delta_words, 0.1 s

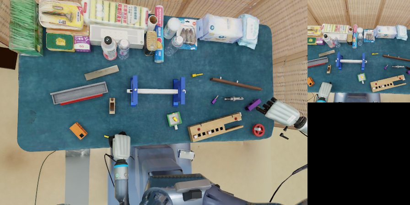R 650 716 4, -7 100 4, -95 -8 31, 29, tips -18 96 116, -36 120 140, -40 78 98, -55 78 85, -68 79 71. L -4 897 -147, -25 96 8, 29 -1 96, 28, tips -6 97 118, 12 119 146, 17 79 86, 33 80 75, 51 81 70. Camera 948, 20 98 4, 98 -20 0

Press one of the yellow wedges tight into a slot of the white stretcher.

R right 23 up 7 near 4 cw 1 open 7t500500499i500499500 L down 4 near 1 ccw 1 open 8i500499500
